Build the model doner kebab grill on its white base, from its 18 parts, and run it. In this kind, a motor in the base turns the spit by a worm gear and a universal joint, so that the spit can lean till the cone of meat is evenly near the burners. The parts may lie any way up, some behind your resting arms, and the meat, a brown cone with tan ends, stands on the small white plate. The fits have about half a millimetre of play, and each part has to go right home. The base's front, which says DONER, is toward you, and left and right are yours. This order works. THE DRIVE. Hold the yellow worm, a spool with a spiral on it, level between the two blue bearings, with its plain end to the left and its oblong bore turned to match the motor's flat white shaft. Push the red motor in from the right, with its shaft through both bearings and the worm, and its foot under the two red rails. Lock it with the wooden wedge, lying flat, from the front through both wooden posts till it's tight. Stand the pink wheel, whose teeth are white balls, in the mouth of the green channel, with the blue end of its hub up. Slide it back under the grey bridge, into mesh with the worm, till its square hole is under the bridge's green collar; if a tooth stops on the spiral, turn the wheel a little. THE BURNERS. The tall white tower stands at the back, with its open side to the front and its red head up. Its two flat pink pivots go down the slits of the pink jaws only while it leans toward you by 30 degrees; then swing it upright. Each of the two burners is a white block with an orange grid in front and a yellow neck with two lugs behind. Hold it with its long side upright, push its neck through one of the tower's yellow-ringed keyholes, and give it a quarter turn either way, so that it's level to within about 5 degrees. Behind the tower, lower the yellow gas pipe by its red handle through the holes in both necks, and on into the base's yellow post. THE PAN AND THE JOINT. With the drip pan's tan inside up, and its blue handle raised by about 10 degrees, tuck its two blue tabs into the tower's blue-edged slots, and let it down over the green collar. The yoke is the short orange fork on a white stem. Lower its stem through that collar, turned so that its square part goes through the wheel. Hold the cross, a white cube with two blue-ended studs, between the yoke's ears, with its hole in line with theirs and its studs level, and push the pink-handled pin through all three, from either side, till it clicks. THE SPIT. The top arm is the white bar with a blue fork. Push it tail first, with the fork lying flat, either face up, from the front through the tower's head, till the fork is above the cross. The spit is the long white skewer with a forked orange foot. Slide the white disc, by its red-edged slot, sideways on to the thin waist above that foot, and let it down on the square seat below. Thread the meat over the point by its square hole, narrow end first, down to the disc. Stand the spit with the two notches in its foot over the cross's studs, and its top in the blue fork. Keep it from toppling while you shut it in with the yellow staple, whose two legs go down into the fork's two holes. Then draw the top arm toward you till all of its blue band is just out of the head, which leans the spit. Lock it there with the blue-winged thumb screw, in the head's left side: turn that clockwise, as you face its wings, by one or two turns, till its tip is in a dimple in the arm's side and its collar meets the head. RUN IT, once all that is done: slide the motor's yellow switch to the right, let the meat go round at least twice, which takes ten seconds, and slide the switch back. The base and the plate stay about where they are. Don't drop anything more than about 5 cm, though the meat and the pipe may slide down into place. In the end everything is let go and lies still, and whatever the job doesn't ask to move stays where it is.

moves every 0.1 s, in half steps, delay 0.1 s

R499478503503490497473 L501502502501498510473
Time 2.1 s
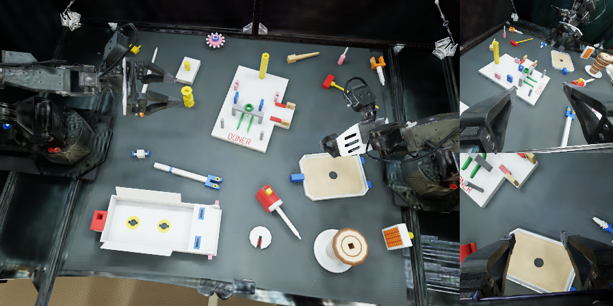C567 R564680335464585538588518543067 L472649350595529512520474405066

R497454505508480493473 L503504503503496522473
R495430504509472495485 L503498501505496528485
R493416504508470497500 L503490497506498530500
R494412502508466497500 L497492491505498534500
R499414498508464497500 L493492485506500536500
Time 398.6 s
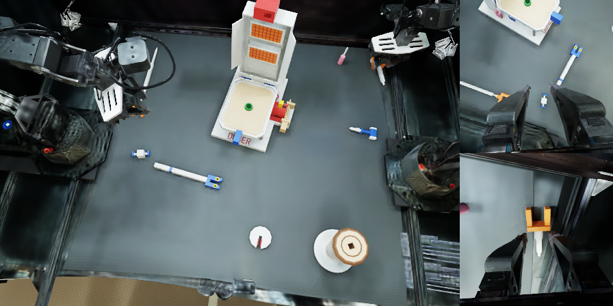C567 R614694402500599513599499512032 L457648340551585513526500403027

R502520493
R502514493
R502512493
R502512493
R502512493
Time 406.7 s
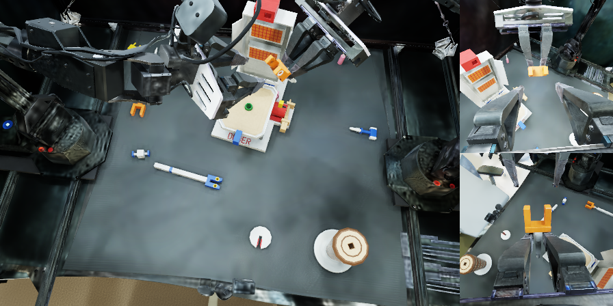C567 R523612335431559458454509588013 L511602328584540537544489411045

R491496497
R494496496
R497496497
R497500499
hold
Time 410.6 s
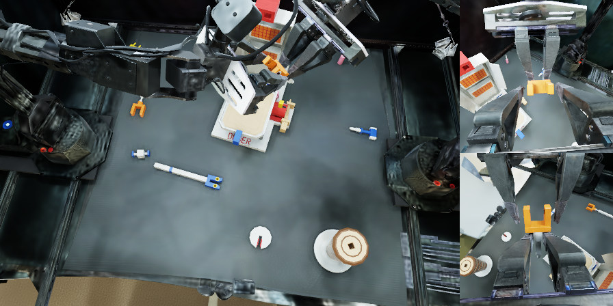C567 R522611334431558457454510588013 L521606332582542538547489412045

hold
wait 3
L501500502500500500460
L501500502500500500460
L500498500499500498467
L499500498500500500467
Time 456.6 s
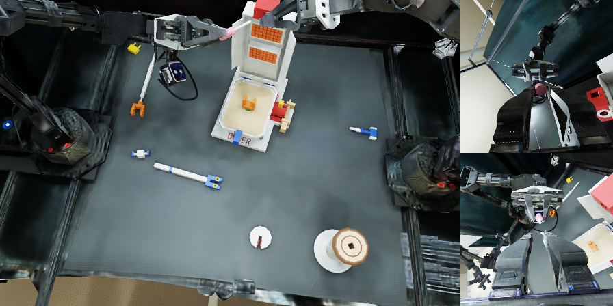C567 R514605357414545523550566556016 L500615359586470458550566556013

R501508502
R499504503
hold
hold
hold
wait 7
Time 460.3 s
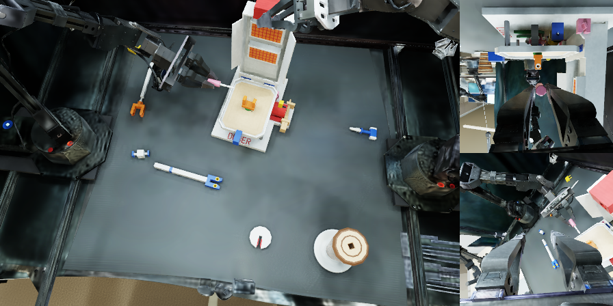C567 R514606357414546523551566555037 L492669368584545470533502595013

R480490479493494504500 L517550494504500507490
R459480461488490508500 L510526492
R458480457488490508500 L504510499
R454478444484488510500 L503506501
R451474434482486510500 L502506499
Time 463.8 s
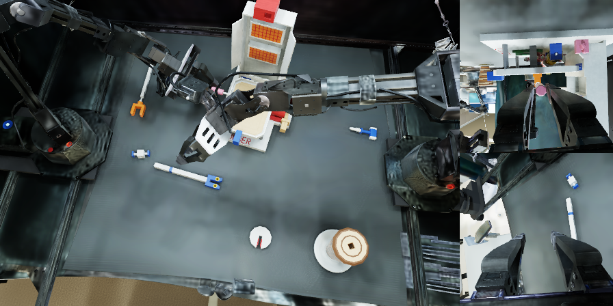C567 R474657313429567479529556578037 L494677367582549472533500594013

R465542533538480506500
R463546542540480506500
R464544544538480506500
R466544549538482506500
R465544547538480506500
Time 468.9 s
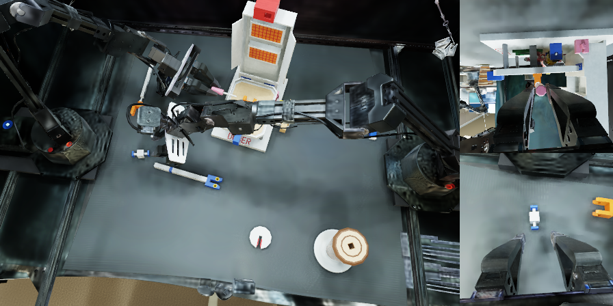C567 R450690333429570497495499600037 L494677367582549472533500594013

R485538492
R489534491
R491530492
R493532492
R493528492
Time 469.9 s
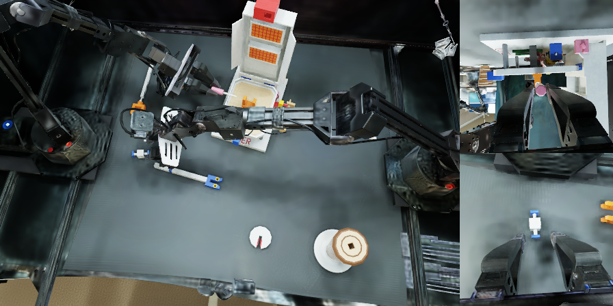C567 R445694332429570497495499600037 L494677367582549472533500594013

R501524491
R502522493
R499516492
R499510498
R502506499
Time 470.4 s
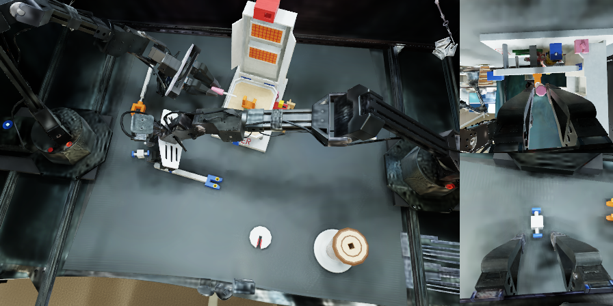C567 R445696331430571497495499600037 L494677367582549472533500594013

hold
hold
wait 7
R501500502500500500463
R501500502501500502463
R500502500500500500477
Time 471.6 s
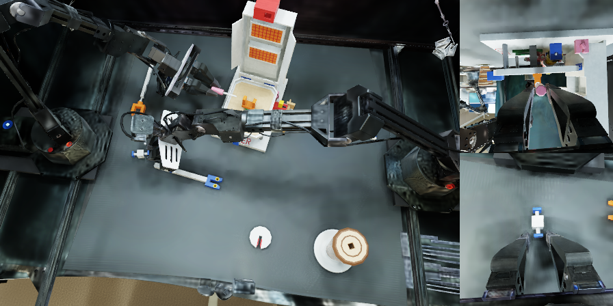C567 R445697331430571497495500600018 L494677367582549472533500594013

R500500500500500500488
R501500497500500500488
R502500499500500500488
hold
hold
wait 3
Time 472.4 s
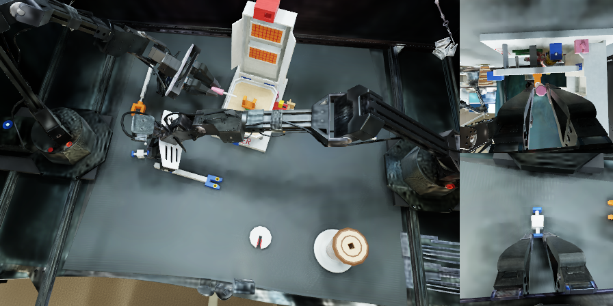C567 R445697331429571497495500600013 L494677367582549472533500594013

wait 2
R508468497497502497490
R518432496496506493490
R530426490491514486490
R539432485489522485490
R547448484489526480490
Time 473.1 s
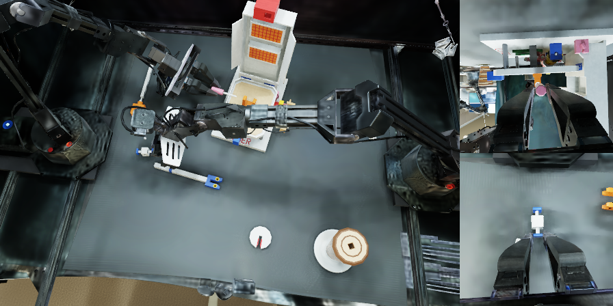C567 R450692331436576498502505600013 L494677367582549472533500594013

R551456483489528480490
R552456491493532479490
R553458495494534481490
R553456501496536482490
R554458505499536484490
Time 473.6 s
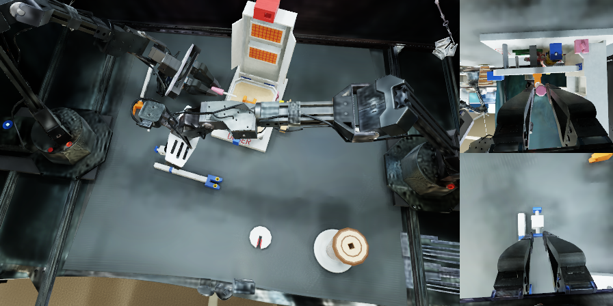C567 R463687329452587505530511595013 L494677367582549472533500594013

R555458507501538485490
R554454509504538488490
R554454509505538490490
R554450509508538491490
R556450515508540493490
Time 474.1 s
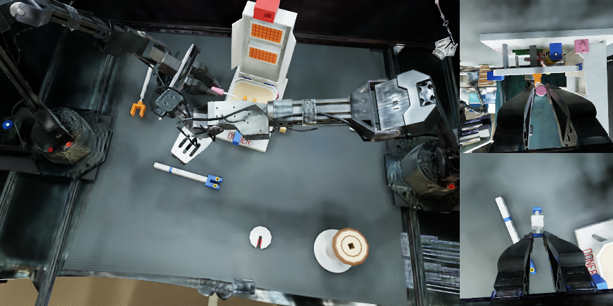C567 R477681331468593518559505581013 L494677367582549472533500594013

R556448517511540494490
R554448518511540496490
R553448520511542496490
R553450518515540499490
R553448520517540501490
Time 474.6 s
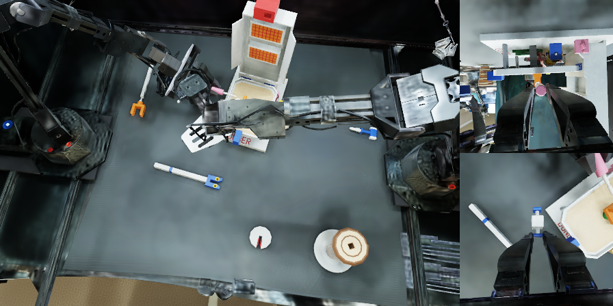C567 R490673335482593532582496557013 L494677367582549472533500594013

R548452524517540501490
R545458527517540501490
R541466535518540503490
R537472536520540504490
R532482538522540503490
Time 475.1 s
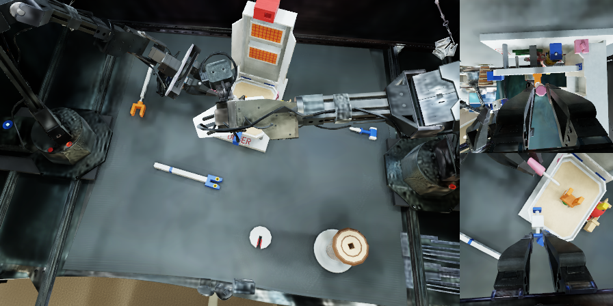C567 R501666341496589546596491527013 L494677367582549472533500594013

R527486542522540503490
R524492540522538501490
R523498545522538501490
R519502544522538503490
R518504547525540504490
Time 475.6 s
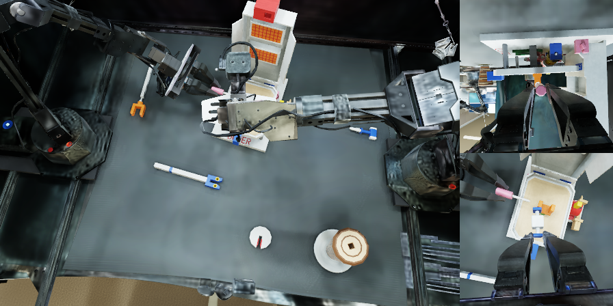C567 R507663347509582557600492496013 L494677367582549472533500594013

R517504549525538504490
R518504547525536504490
R510502535518524503490
R502512525513512500490
R496520518509506501490
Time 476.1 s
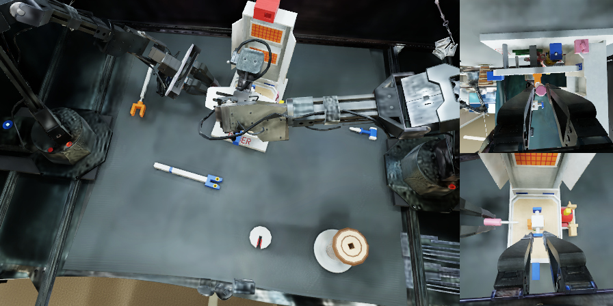C567 R512663354521574564596497472013 L494677367582549472533500594013

R496526514506504500490
R500528513506504498490
R503528514505504496490
R501526515505504496490
R501526516505504496490
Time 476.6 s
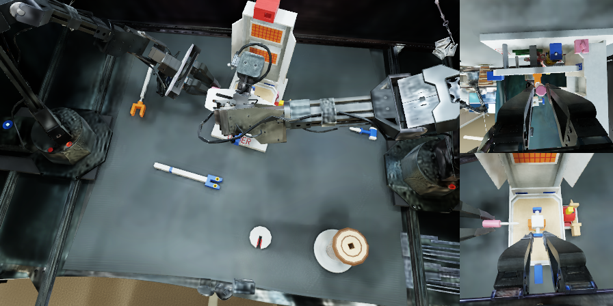C567 R511666354521573565595499469013 L494677367582549472533500594013

R503526516506504498490
R503522514505502496490
R501516515505502496490
R500512513505502496490
R503512514505502496490
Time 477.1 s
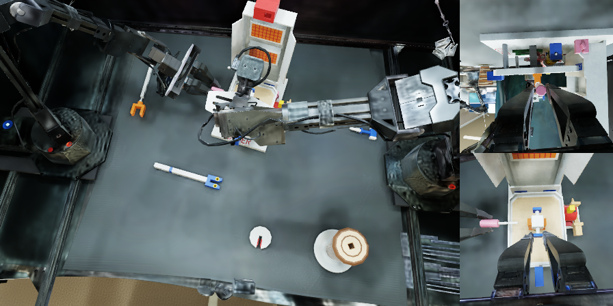C567 R511668354522573565595499469013 L494677367582549472533500594013

R501510515
R500510513
R501508510
R500504506
R499502504
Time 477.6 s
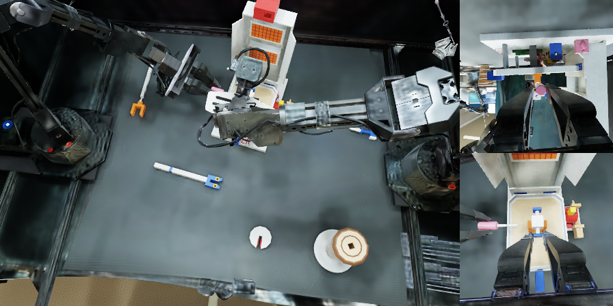C567 R512669356523571566595498468013 L494677367582549472533500594013

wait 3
R497498499
hold
R500504500
R500506500
R500510500499500503490
R502510499
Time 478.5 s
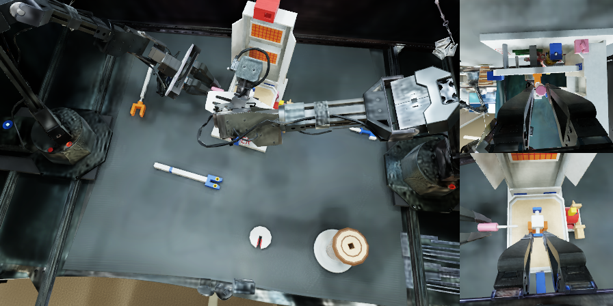C567 R511670356523571566595499468013 L494677367582549472533500594013

R504510501
R504506501
R506506498
R504506499
R506504498
R504504499
hold
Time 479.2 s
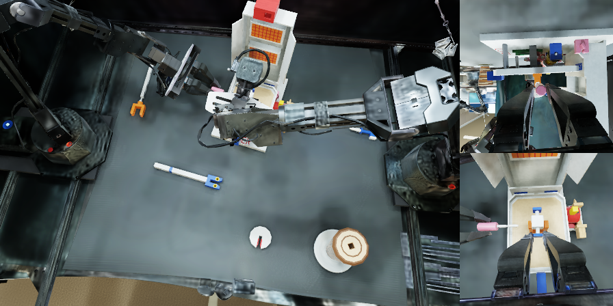C567 R512671356523571566595500468013 L494677367582549472533500594013

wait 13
R500502500
R499506498
R499510498
R499510498
R499514498
R500514500
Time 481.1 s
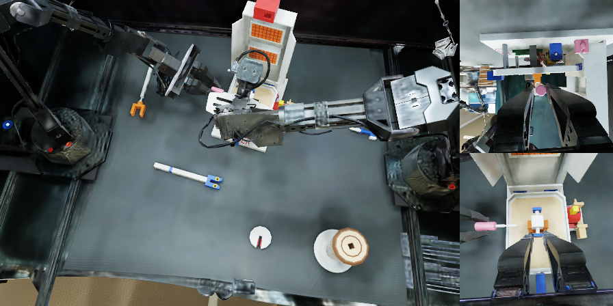C567 R512672356523572566595500468013 L494677367582549472533500594013

R500516500
R499518498
R500520500
R500522500
R500518500
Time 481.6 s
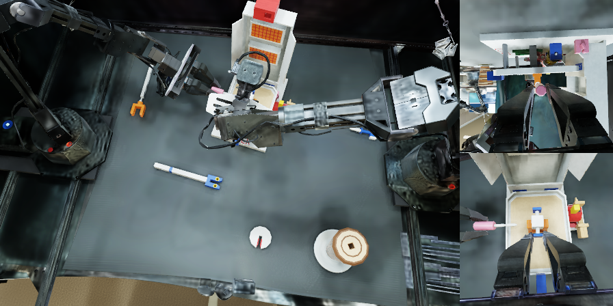C567 R512673356523572566595500468013 L494677367582549472533500594013

R502516499
R499514498
R500514500
R499510498
R499510498
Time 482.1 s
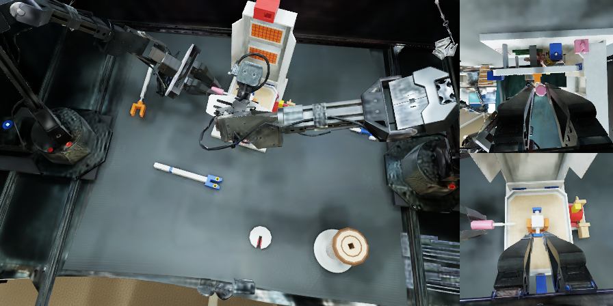C567 R512674356523572566595500468013 L494677367582549472533500594013

R501510497
R500510500
R499506498
R501504497
hold
hold
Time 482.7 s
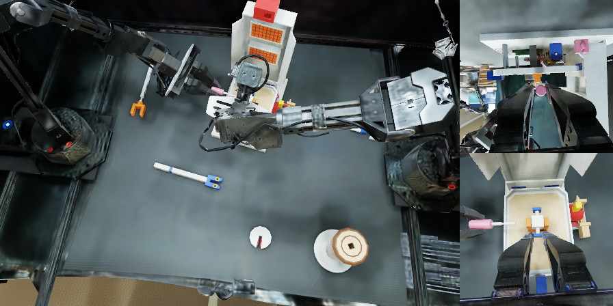C567 R512676356523572566595500468013 L494677367582549472533500594013

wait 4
L504500499499502498490
L511498496
L513496494
L517494494499502496490
L518496492
L518498492499504496490
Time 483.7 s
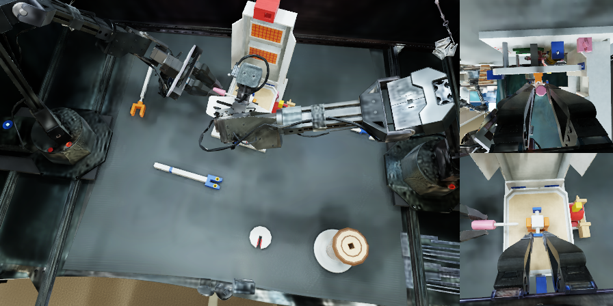C567 R512676356523572566595499468013 L495677367582548470534500594013

L513496496
L508498497
L506496500
L506498498
L506498500
L504496499
L504498499
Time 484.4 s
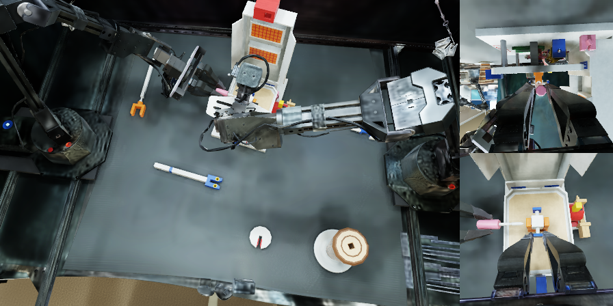C567 R512676356523572566595500468013 L497677366583547469535500594013

hold
hold
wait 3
L503498501499498498490
hold
hold
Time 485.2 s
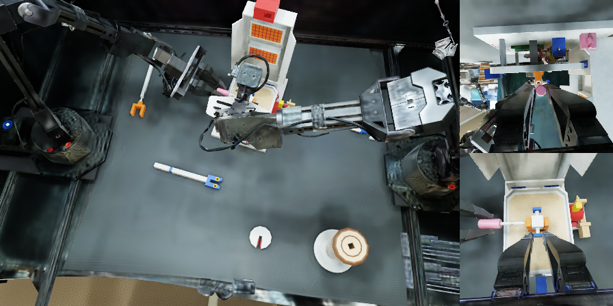C567 R512676356523572566595500468013 L498676366583546469535500594013

hold
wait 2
L501500497
L505500496
L507500496
L509502495
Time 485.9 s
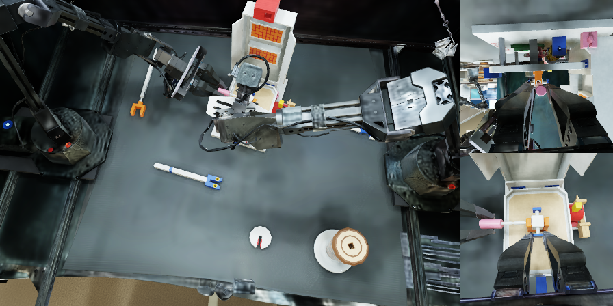C567 R512676356523571566595499467013 L498676366583546470534500594013

L511500494
L515500493
L513498496
L513498496
L514496497
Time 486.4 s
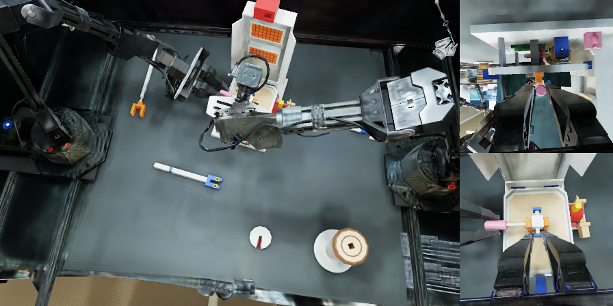C567 R512676356523571566595499467013 L500677365583546470534500594013

L513496496
L513496496
L513496496
L513498496
L515496493
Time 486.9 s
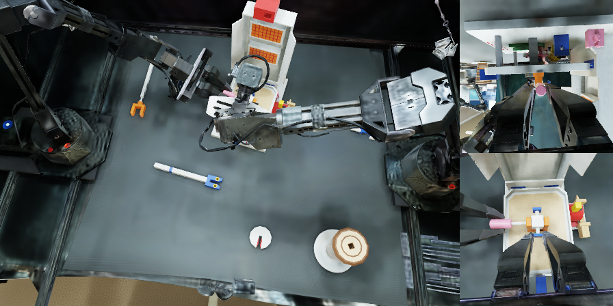C567 R512676356523572566595499468013 L502677364583546470534500594013

L513498494
L513496494
L513498496
L515498493
L513498496
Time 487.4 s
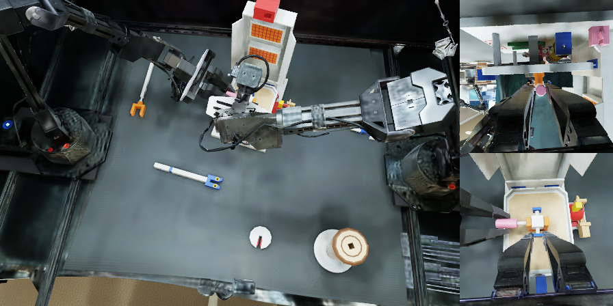C567 R512676356523572566595499468013 L504677364583546470534500594013

L513496496
L513498496
L513496494
L511498496
L513498494
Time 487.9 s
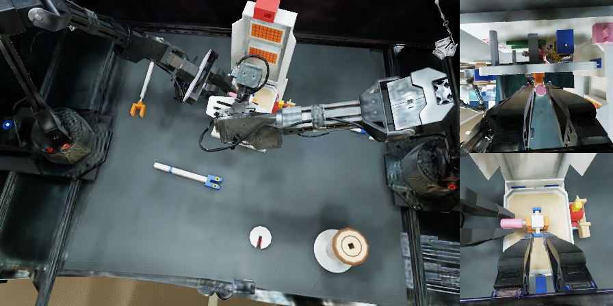C567 R512676356523572566595499468013 L506677363583546470534500594013

L515498493
L500500500
L500500500
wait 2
R498500501500500500514
R498500501500500500506
hold
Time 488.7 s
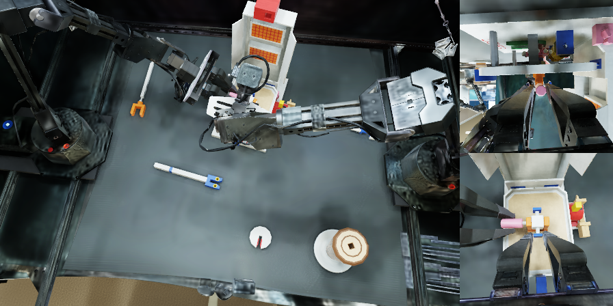C567 R512676356523571566595499467018 L506677363583546470534500594013

hold
hold
hold
hold
hold
hold
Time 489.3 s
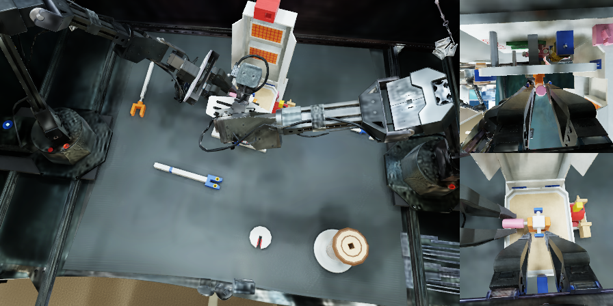C567 R512676356523571566595499468019 L506677363583546470534500594013

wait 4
L498498501
L500494500501500502490
L502494499
L506496498
L508494497
L508496497
L509496497
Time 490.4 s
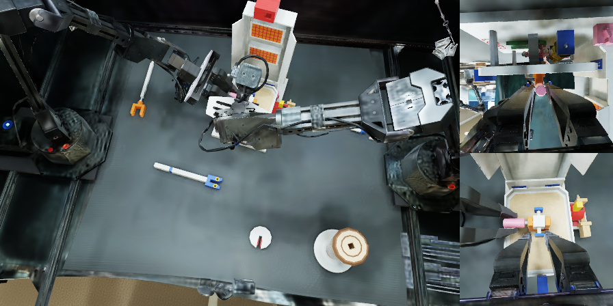C567 R512676356523572566595499468019 L506677363583547470534500594013

L511496496
L509496497
L506498498
L504498499
hold
L504496499
L504498499
L504498499
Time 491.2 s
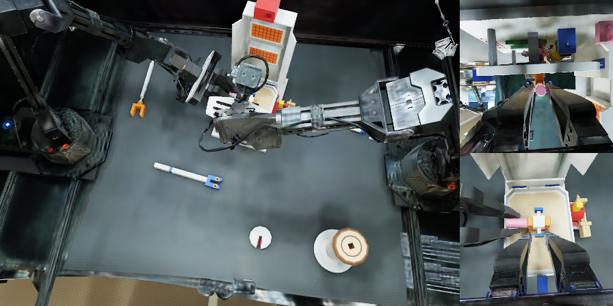C567 R512676356523572566595499468019 L507677362583547470534500594013

L504498499
R501498502501502502507 L504496499500500500514
R500498500501500502507 L504496499500500500511
L504498499500500500508
hold
L497500505
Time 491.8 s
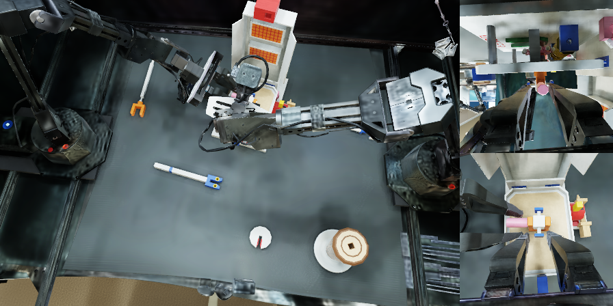C567 R512676356523572566595499468025 L508676362583547469535500594023

L497500505
L497502505
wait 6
R499496498
hold
hold
hold
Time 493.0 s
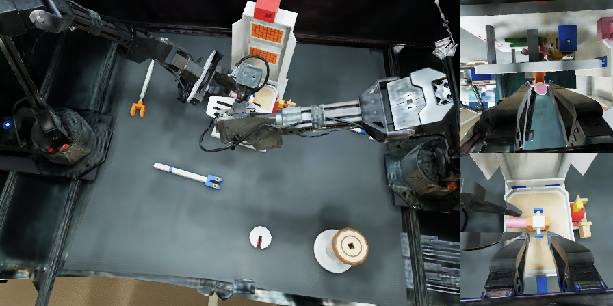C567 R512676356523571566595500467025 L508676362583547470534500594023

hold
R496474487498498501500 L482486497502504499500
R492448471496494501500 L464470499503506497500
R485432456495492504500 L454458503505508496500
R501434466489482499500 L472452478512518492500
R522442478484474495500 L489448455518528485500
R537448485480468492500 L500448437522536484500
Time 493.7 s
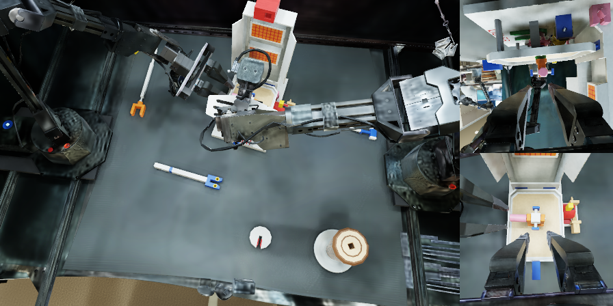C567 R512665351519574565597498475025 L502670362582546467540494591023

R542454486478466492500 L501450428522540484500
R546460487480466492500 L501450426522542484500
R551462487481464494500 L498450431524542484500
R552468487481464494500 L496454432524540484500
R554472486481464494500 L492456433522540484500
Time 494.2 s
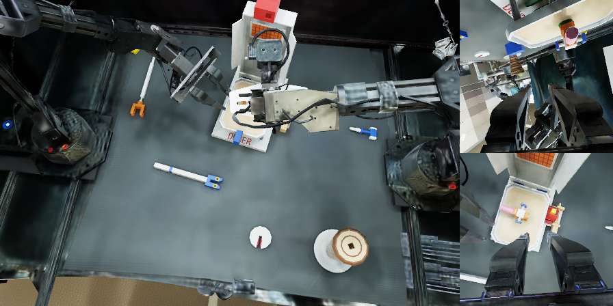C567 R522654347506582557600491503025 L501661348575545451562477574023

R556478485484462495500 L490456432521540482500
R558482485486462496500 L487456435523540482500
R559486480486462496500 L483458436523540482500
R559486480489460497500 L481458437523540482500
R559492480489460499500 L478458440525540481500
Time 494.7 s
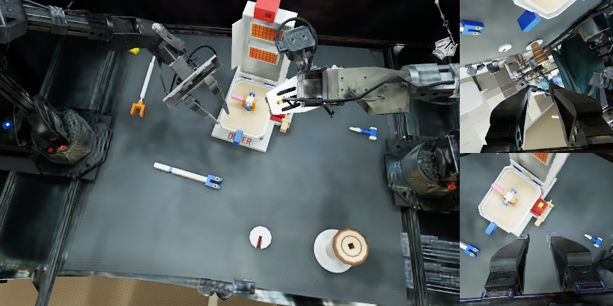C567 R535646344492588547594491534025 L497654334564546438577460549023

R561496480490460501500 L474460441525540481500
R560504478492460501500 L471460444523540482500
R559508476494460500500 L469462445523540482500
R557512475496460501500 L468466449525542481500
R557516475497460503500 L466466450525542481500
